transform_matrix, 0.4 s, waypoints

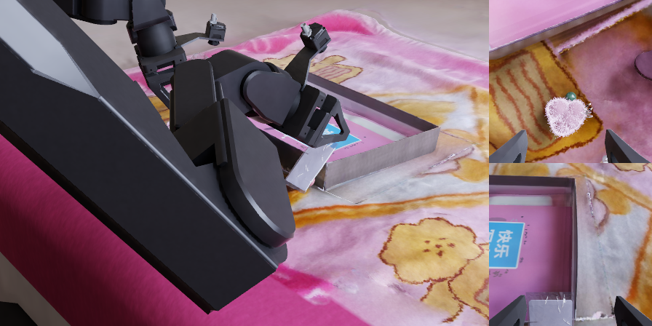R 528 -95 102, 83 1 -56, 2 -100 1, 63. L 443 160 72, 22 -8 -97, -34 -94 0, 57. Camera -71 -758 491, 51 73 -45, 82 -58 0
right matrix: 0.559 0.017 0.829 0.528 0.020 -1.000 0.007 -0.095 0.829 0.012 -0.559 0.102; gripper: 0.063
left matrix: 0.914 -0.343 0.219 0.443 -0.332 -0.939 -0.085 0.160 0.234 0.005 -0.972 0.072; gripper: 0.057

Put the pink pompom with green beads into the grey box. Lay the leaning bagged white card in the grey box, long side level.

right matrix: 0.575 0.034 0.818 0.521 0.014 -0.999 0.031 -0.085 0.818 -0.007 -0.575 0.095; gripper: 0.064
left matrix: 0.914 -0.343 0.219 0.443 -0.332 -0.939 -0.085 0.159 0.234 0.005 -0.972 0.072; gripper: 0.058
